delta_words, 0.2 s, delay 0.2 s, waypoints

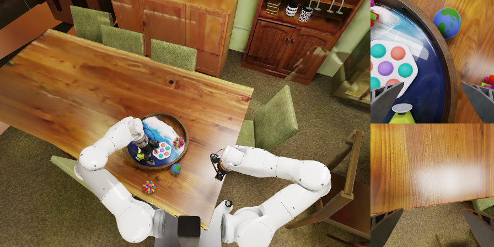R 200 1187 450, -4 98 17, 48 -13 87, 81. L -190 1224 547, 33 93 -15, -5 -15 -99, 81. Camera 1319, 0 84 54, 100 0 0

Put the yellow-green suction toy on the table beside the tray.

L left 80 away 60 tipaway 4 ccw 22 tipleft 17
